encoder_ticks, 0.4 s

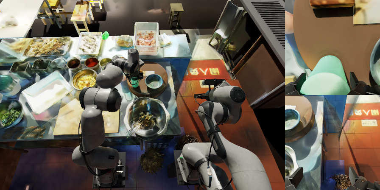R joints -2 -64 -9 -164 -5 128 -6, 347 -362 391, 48 1 -88, -2 -100 -2, 89. L joints -7 36 -13 -90 9 123 -18, 662 96 150, -1 0 -100, -9 -100 0, 86. Camera -122 49 1249, 50 -1 -87, -3 -100 0
2023,1315,1941,183,1991,3501,1982,89,1965,2454,1905,1027,2147,3453,1843,86

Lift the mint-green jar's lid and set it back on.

2023,1315,1941,183,1991,3501,1982,89,1967,2445,1905,1012,2145,3464,1844,28
